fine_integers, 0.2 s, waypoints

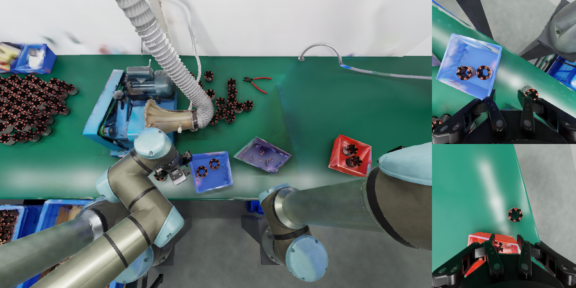R 275 -669 97, 0 0 -100, -95 31 0, 58. L 283 154 99, 0 -1 -100, -51 86 0, 57. Camera 150 6 788, 32 0 -95, 0 -100 0
27480,-66857,9726,-18366,25447,-12,5801,28291,15412,9936,8311,-30266,86,5750

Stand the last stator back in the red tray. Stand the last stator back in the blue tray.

27007,-67263,9725,-18814,25118,-13,5778,27937,17028,9917,9763,-29831,87,5755
